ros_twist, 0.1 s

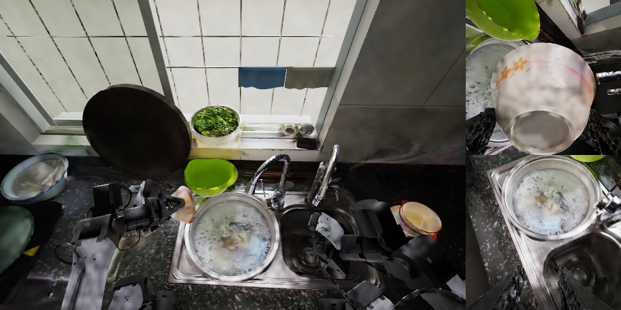R 117 -164 220, 27 61 -75, 89 -45 -4, 36. L 213 222 224, 52 -72 -46, -2 -55 83, 92. Camera -110 24 832, 67 4 -74, 4 -100 -2

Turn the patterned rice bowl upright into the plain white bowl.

right_twist: {linear: {x: -0.049, y: 0.129, z: 0.031}, angular: {x: 0.43, y: -0.16, z: 0.31}}
right_gripper: {position: 0.036}
left_twist: {linear: {x: -0.067, y: -0.100, z: 0.030}, angular: {x: -0.22, y: -0.23, z: -0.35}}
left_gripper: {position: 0.051}
